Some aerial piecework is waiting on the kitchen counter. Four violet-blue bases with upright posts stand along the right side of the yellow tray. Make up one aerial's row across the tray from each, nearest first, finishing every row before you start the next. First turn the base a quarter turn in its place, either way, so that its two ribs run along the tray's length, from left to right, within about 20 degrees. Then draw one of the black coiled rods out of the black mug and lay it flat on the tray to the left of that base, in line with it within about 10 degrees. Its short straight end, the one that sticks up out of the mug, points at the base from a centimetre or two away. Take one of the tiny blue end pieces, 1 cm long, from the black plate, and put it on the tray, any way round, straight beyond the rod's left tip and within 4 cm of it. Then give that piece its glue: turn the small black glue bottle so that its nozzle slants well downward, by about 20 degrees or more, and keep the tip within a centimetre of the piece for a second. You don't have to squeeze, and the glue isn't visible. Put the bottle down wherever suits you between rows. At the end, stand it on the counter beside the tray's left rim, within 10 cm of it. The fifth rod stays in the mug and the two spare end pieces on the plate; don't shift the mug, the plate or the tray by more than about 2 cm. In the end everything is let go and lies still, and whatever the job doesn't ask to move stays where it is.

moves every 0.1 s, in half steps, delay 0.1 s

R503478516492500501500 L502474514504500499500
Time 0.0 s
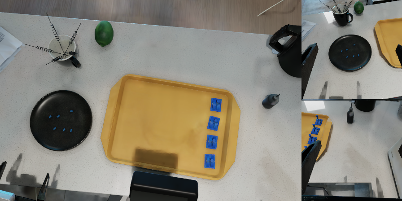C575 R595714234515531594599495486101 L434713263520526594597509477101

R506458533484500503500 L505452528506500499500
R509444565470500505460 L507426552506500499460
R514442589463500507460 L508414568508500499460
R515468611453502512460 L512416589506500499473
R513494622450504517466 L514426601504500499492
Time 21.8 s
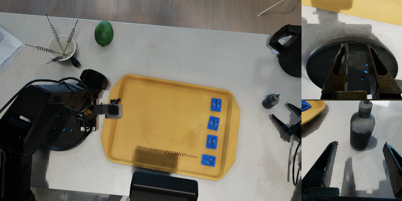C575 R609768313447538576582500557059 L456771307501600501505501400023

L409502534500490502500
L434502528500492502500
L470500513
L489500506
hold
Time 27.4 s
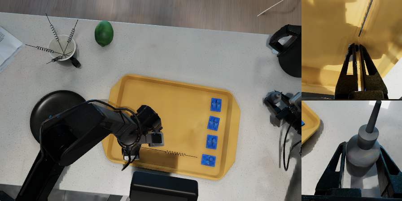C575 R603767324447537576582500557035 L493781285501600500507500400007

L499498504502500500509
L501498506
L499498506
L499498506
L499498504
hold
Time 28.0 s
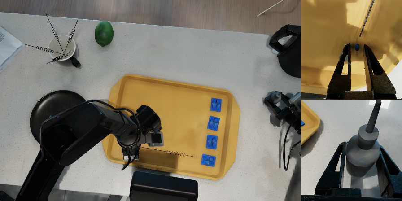C575 R603767324447537576582500557035 L493781285501600501507500400016

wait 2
R477496484485506505490 L498480502502494498500
R452490470469514509490 L495460507503488493500
R408476451452518517490 L482440524511472482500
R384470439443522520490 L468434536516458473500
R366468430439524523490 L443442555518444466513
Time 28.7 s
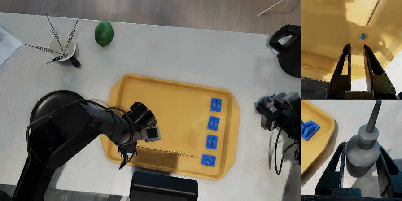C575 R590765316454556569589524539035 L490772289511599508526505403016

R362472429437524521490 L427454568522438462513
R356476430437522521490 L405468582522434462507
R354478434439522523490 L398476587522434462500
R353482439439520523490 L396480589520436466500
R354484442439520521490 L401484582518440466500
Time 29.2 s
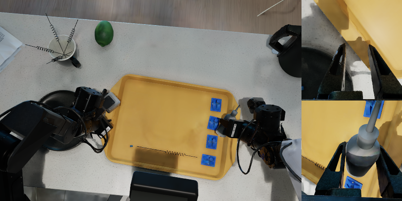C575 R557761299455579541585552491035 L469763310531587538575502433028

R352488445439522521490 L426486562516454475500
R352494445439522521490 L444490542511466484500
R353500447437522521490 L476496516505486491500
R356506446433522522490 L492502503
R359508452433522524490 L502504498
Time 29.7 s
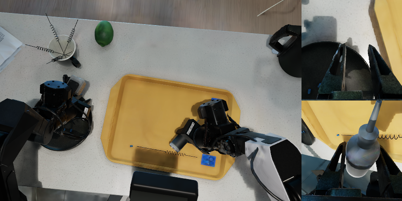C575 R523758287444583507565548441035 L458760320531579553589496454028

R365512459435524524490 L504502499
R370518464437524521490
R372520466438522519490
R376530475452516515490
R379540483468510512490
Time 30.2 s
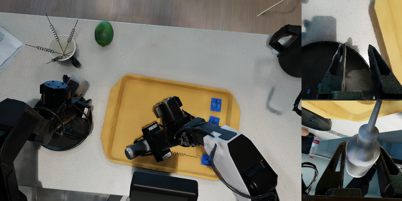C575 R491761279428567481540517410035 L458761320531579553589496454028

R401548489483504507490
R424550493492500501490
R459540497
R482526499
R496510499
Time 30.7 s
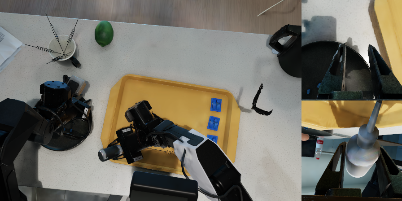C575 R476771278426563477538510408035 L458761320532579553589496454028

R500504498
R500504498
R500504498
hold
R501504496
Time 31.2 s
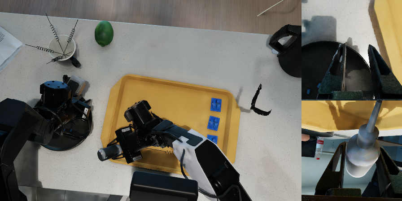C575 R476771279426563477538511408035 L458761320532579553589496454028

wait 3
R499506496
R499510494
R499512494
R499510494
R499506494
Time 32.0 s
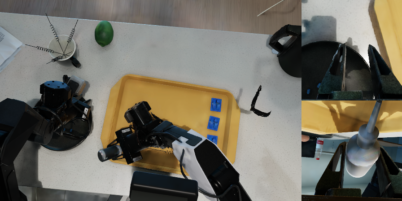C575 R476772278426563477538511408035 L458761320532579553589496454028

R497502496
hold
hold
hold
hold
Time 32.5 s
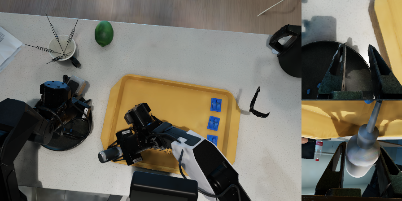C575 R475773277426563476538510408035 L458761320532579553589496454028

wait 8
R507486503508496499490
R511470506514492498490
R530454523532484494490
R547448536547480492490
R574450554557476490490
R595458565563472487490
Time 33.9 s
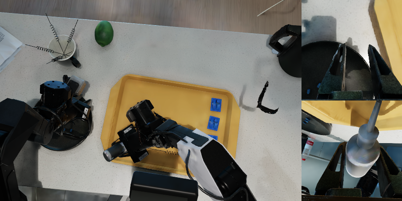C575 R483765282433573486554535424035 L458761320532579553589496454028

R615470579562478485490
R624474582558478486490
R630478581554480486490
R633482584553480489490
R635486584551482489490
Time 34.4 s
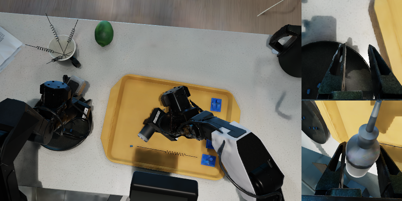C575 R511760301442581514574558466035 L458761320532579553589496454028

R635490584549484489490
R634492582549482489490
R634492582549482487490
R636496582551484487490
R634498582551482489490
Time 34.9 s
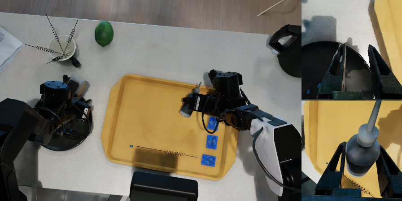C575 R542758321445574538582556510035 L458761320532579553589496454028

R636504582553480489490
R639508583557480488490
R634516578560480485490
R629520575562478485490
R608526562562476485490
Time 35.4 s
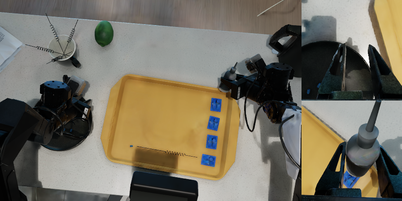C575 R571758340440554559579530553035 L458761320532579553589496454028

R596534552560478485490
R567546533547482488490
R547554522533488492490
R524550510518494497490
R513544504508498497490
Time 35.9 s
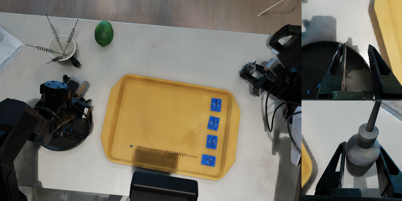C575 R584769347434536566571501570035 L458761320532579553589496454028

R508526501
R507512503
R507506503500500500526
R506506501500500500526
R506504499500502500518
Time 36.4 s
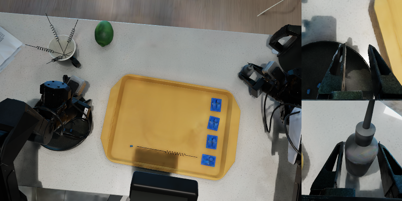C575 R584771348434535566570499571057 L458761320532579553589496454028

R506504499
R506502499
R506502499
R506502499
R506502499
R504502499
